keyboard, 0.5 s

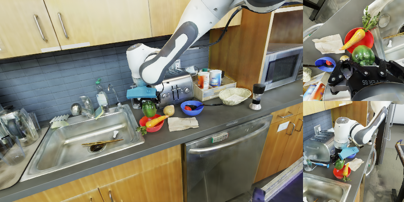R -58 378 722, 6 97 23, -98 1 21, 79. Camera 493, -5 42 90, 99 12 0

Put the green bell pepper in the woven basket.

> d123 r38 w40 x40
